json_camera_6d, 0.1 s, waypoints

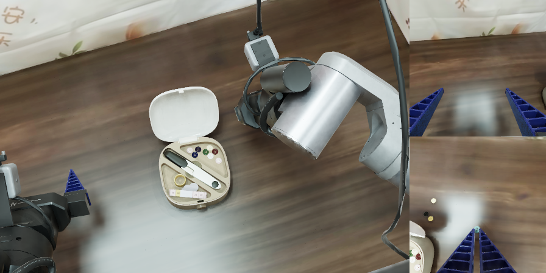R 99 -58 898, -19 -12 97, 92 -36 13, 10. L -260 67 793, -13 -56 82, 99 -17 4, 103. Camera 881, 0 -35 -94
{"right": {"position": [0.099, -0.058, 0.898], "rotation": [-0.336, -0.924, -0.181, 0.923, -0.361, 0.131], "gripper": 0.010}, "left": {"position": [-0.260, 0.067, 0.793], "rotation": [-0.112, -0.811, -0.574, 0.985, -0.165, 0.042], "gripper": 0.103}}

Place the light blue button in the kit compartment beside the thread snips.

{"right": {"position": [0.064, -0.027, 0.881], "rotation": [-0.413, -0.891, -0.187, 0.881, -0.443, 0.166], "gripper": 0.002}, "left": {"position": [-0.260, 0.067, 0.793], "rotation": [-0.112, -0.811, -0.574, 0.985, -0.165, 0.042], "gripper": 0.103}}
